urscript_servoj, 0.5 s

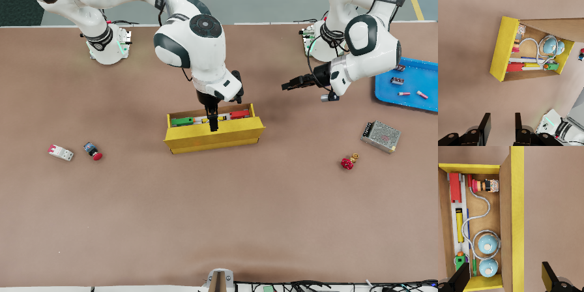R joints 17 30 39 -86 -28 114 -35, 489 -10 265, 15 2 -99, 98 14 15, 90. L joints -27 -17 10 -156 -59 127 7, 328 270 206, -13 -72 -68, 38 -67 64, 34. Camera 875 20 1044, -35 -1 -94, 0 100 -1
servoj([0.2974, 0.5169, 0.6839, -1.5016, -0.4803, 1.9832, -0.6164]) # right
rq_move(0) # right
servoj([-0.4731, -0.3012, 0.1704, -2.7280, -1.0370, 2.2146, 0.1244]) # left
rq_move(158) # left

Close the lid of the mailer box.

servoj([0.2984, 0.5495, 0.6858, -1.4722, -0.4869, 1.9736, -0.6156]) # right
servoj([-0.4299, -0.3774, 0.1730, -2.7946, -1.1312, 2.1856, 0.0071]) # left
